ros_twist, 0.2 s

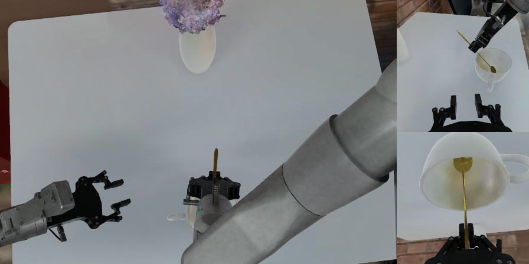R 303 -22 102, 50 -9 -86, 17 99 0, 5. L 289 154 130, 24 -87 -44, -96 -27 0, 30. Camera 165 22 1010, 24 -3 -97, -11 -99 0

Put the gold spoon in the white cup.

right_twist: {linear: {x: 0.000, y: 0.000, z: 0.000}, angular: {x: 0.00, y: 0.00, z: 0.00}}
right_gripper: {position: 0.019}
left_twist: {linear: {x: 0.000, y: 0.000, z: 0.000}, angular: {x: 0.00, y: 0.00, z: 0.00}}
left_gripper: {position: 0.030}
